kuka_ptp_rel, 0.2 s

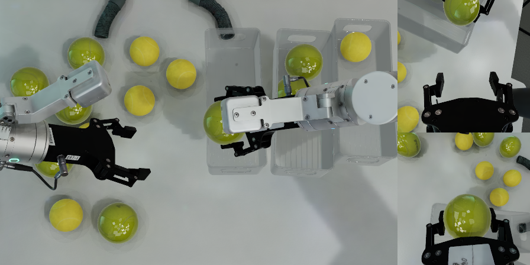R joints 77 35 -79 -71 30 7 59, 531 -42 156, 11 70 -70, 95 13 27, 62. L joints -78 50 81 -80 -61 40 -56, 482 100 172, 5 -76 -64, -89 -33 32, 70. Camera 304 -2 867, 28 1 -96, -1 -100 -1

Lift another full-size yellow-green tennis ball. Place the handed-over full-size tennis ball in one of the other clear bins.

R: PTP_REL {A1 3.17, A2 1.05, A3 -2.07, A4 -1.05, A5 -0.41, A6 13.05, A7 1.58}
R: GRIP(48.8)
L: PTP_REL {A1 1.56, A2 8.89, A3 1.31, A4 -11.55, A5 3.82, A6 -1.93, A7 4.78}
L: GRIP(69.8)
